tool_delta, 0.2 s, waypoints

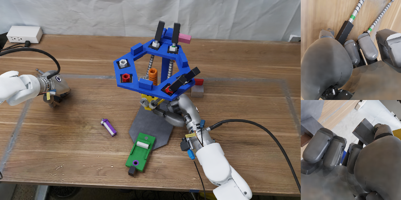R 15 685 525, -94 16 31, -32 0 -95, 31, tips -31 -146 235, -29 -189 237, -7 -141 131, 15 -145 126, 32 -144 124. L -359 842 656, -42 88 21, 45 0 89, 37, tips -51 137 238, -49 183 238, -18 134 146, 1 139 144, 16 150 121. Camera 853, 0 79 61, 100 -1 0

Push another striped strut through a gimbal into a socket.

R500500500500500500469t500500500i500501500r500500500l500500500 L499500502501500500463t505511497i504488497
